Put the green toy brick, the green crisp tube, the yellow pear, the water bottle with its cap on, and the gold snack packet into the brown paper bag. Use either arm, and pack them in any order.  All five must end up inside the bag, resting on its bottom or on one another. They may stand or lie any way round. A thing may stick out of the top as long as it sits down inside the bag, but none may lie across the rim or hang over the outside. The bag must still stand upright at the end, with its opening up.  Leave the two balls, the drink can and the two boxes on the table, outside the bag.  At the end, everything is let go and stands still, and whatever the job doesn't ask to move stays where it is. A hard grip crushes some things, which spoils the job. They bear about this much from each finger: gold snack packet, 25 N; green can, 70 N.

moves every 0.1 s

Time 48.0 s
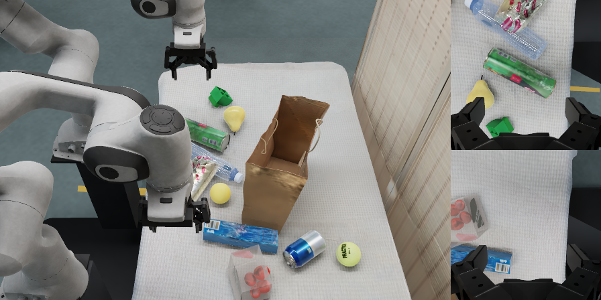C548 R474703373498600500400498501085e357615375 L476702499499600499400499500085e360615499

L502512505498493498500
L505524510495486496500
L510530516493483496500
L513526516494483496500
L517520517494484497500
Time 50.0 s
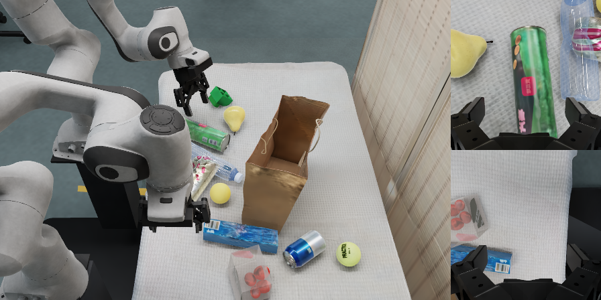C548 R474703373498600500400498501085e357615375 L478746511526591467448484416085e386608507

L494508497497496500500
L495507498498496500500
L497506498498496500500
L496506498498497500500e507499497
L496506499498497500500e508499496
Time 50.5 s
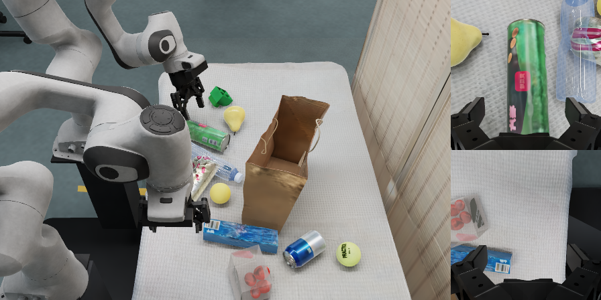C548 R474703373498600500400498501085e357615375 L476749510528589465453481414085e387608508

L497505499498497500500
L499502499
hold
hold
hold
L498512498500500500491
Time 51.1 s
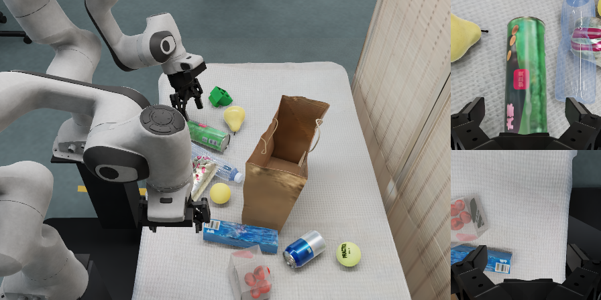C548 R474703373498600500400498501085e357615375 L475751510529588464455479413083e390608508

L495522496500500500491
L496520497501500501494
L500514498
L500511499
L496516497
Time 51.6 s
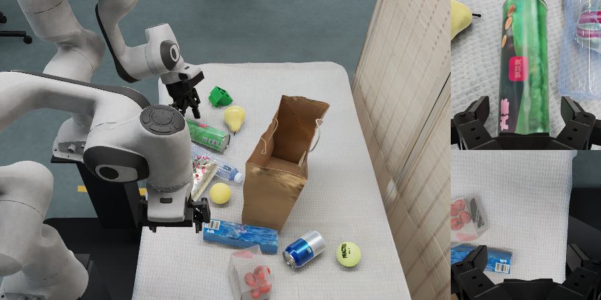C548 R474703373498600500400498501085e357615375 L472760508528589464455479413076e402608507

L500512497
L502508499
L499508499
L499508499
L500507498
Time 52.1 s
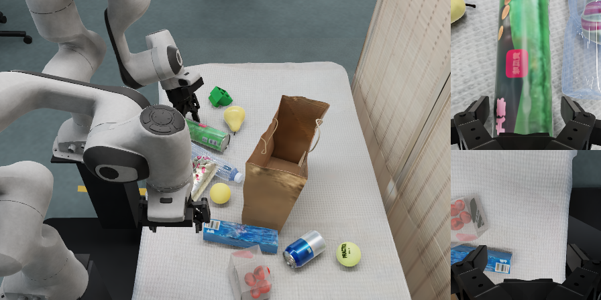C548 R474703373498600500400498501085e357615375 L472764507529589464455479413076e410609504

L500507499
L500506498
L500504499
hold
hold
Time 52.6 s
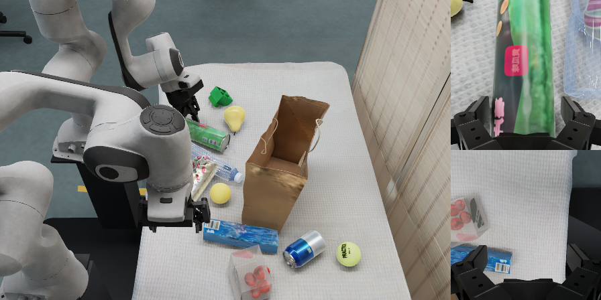C548 R474703373498600500400498501085e357615375 L472766507529589464455479413076e414610503

hold
hold
L501500500500500500460
L501500500500500500460
L500500500500500500463
L499500500500500500472
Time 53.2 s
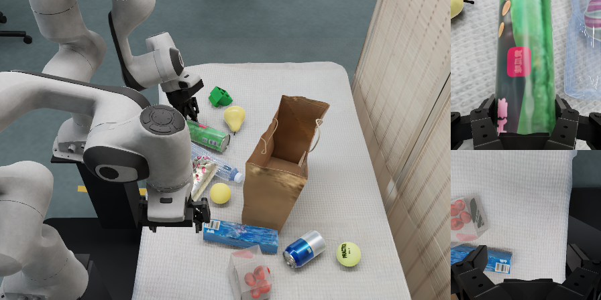C548 R474703373498600500400498501085e357615375 L472766507529589464455479413054e413610503

L498494504500504500481
L497488507500508500481
L496489511499511500481
L496493511499511500490
L496500507500507501490
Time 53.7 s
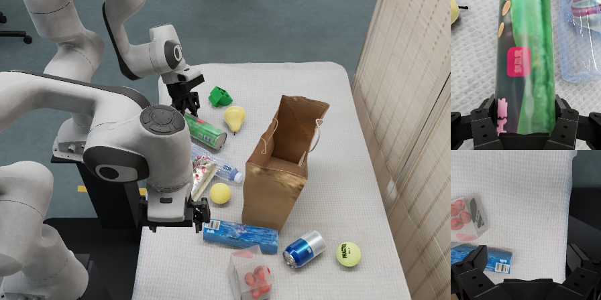C548 R474703373498600500400498501085e357615375 L471763511523589460442480421054e408609506

L500502504500504501490
L499505502500504500490
L499507505500504500490
L500506505500503500490
L500505504499504500490
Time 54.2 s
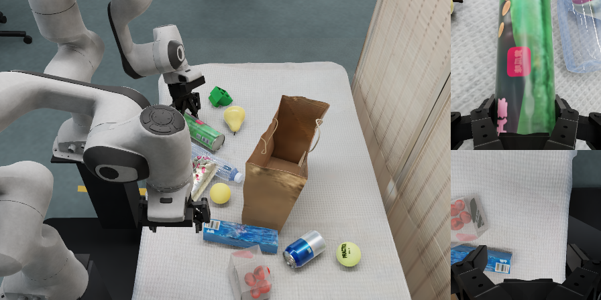C548 R474703373498600500400498501085e357615375 L470765513520589459437479425054e413610506

L500504503499503500490
L500502503
hold
hold
hold
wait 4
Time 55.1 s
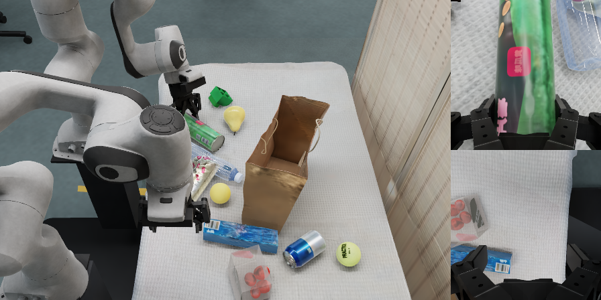C548 R474703373498600500400498501085e357615375 L470766513519588457436478427054e415610506

L499500502501500500522
L499500502501500500522
L496500505498500492522
L493500506495499485513
L491501509493497481500
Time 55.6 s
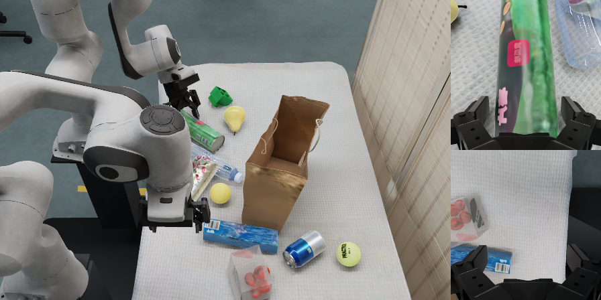C548 R474703373498600500400498501085e357615375 L469766515532583454434485427076e415610508

L491501508493498482500
L494501507494499484500
L493501507495498486500
L495501505496498489500
L495501504496499490500
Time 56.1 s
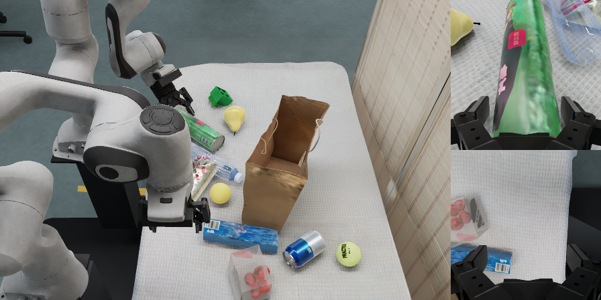C548 R474703373498600500400498501085e357615375 L465766518553567448433495426076e421613513

L495500504497499490500
L496500506496499489500
L496500504497499492500
L498501502499500497500
hold
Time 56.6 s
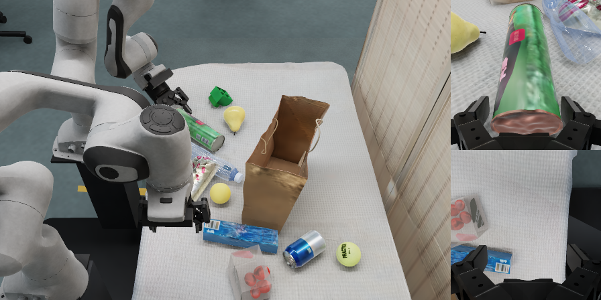C548 R474703373498600500400498501085e357615375 L464766520562557446434500425076e428617517

hold
hold
hold
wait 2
L500500500500500500460
L500499500500500500460
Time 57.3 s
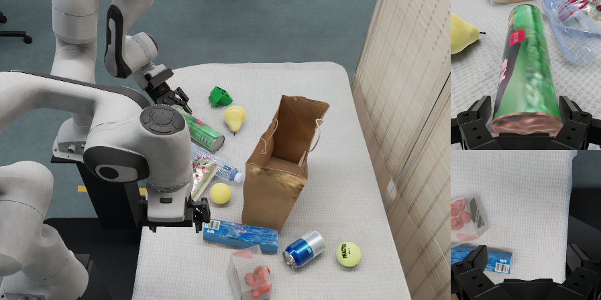C548 R474703373498600500400498501085e357615375 L464766520562558446434500425067e427616517

L500499500500500500463
L500499500500500500472
L503489505499500500481
L506479509499500500481
L510466513506504499481
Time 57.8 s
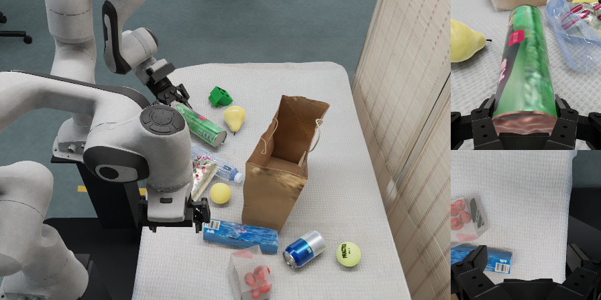C548 R474703373498600500400498501085e357615375 L466760522561558446433501426054e417613516

L510462512512507500490
L513460507515509500490
L513462505515510499490
L513464502514511500490
L514464501514512500490
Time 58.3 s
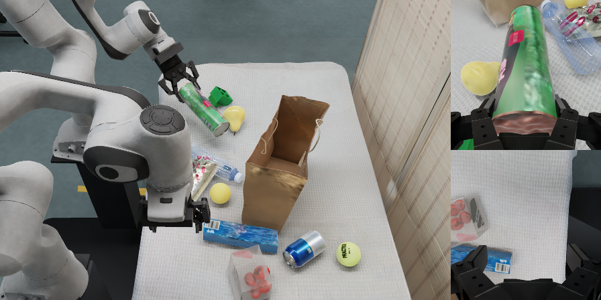C548 R474703373498600500400498501085e357615375 L473740525553570452421521443054e377610510

L515462499514512499490
L515463497514512499490
L517463494513513499490
L518463493512513499490
L519463490512514499490
